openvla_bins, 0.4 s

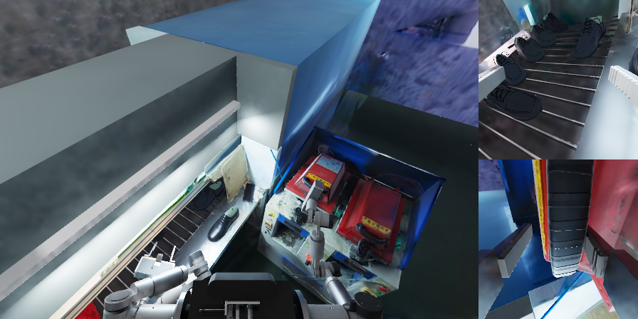R 415 145 1118, 37 -32 87, -27 86 43, 42. L -393 460 1063, 1 -45 89, 95 29 13, 92. Camera 1267, 0 -68 -73

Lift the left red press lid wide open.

127 130 129 132 131 125 0 128 128 128 128 128 128 255
